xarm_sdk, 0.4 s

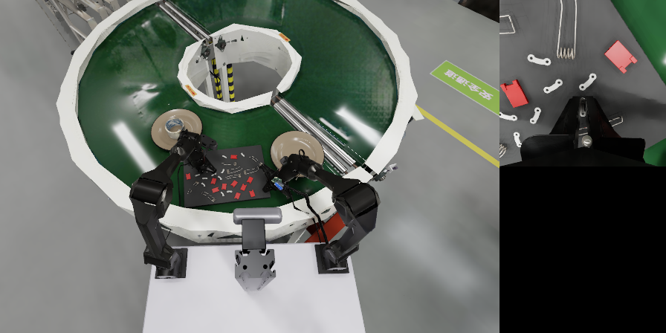R 255 -67 29, -2 44 -90, 73 62 29, 0. L 354 196 26, 1 1 -100, 56 83 1, 6. Camera -138 11 997, 46 -2 -89, -4 -100 0
right.set_servo_cartesian([254.8, -67.1, 29.0, 162.2, -19.7, 136.8])
right.set_gripper_position(0)
left.set_servo_cartesian([354.1, 196.3, 25.6, 179.3, 0.3, 146.2])
left.set_gripper_position(55)

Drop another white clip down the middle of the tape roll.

right.set_servo_cartesian([254.6, -67.9, 17.3, 162.9, -19.4, 136.3])
left.set_servo_cartesian([351.6, 189.1, 53.6, 179.6, 1.4, 146.1])
left.set_gripper_position(0)
